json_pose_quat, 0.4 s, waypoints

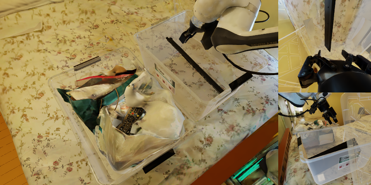R 604 85 335, 42 -29 -86, -5 94 -34, 88. Camera 116 637 908, 49 -28 -82, -51 -86 -1
{"arm": {"position": [0.604, 0.085, 0.335], "rotation": [0.210, -0.060, 0.962, -0.165], "gripper": 0.088}}

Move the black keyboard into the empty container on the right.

{"arm": {"position": [0.592, 0.085, 0.321], "rotation": [0.193, -0.057, 0.967, -0.154], "gripper": 0.087}}
